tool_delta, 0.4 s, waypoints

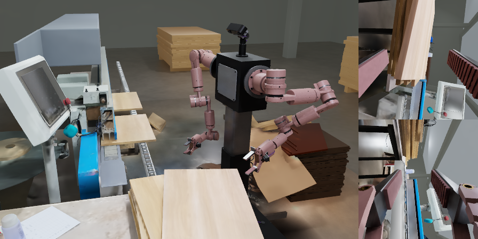R 40 873 1876, -43 -11 -90, 5 -99 10, 44. L 309 755 1422, -75 26 -61, -20 -97 -17, 81. Camera 923, 0 34 94, 100 0 0

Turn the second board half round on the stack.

R502494504498500500501 L500500500500500500501
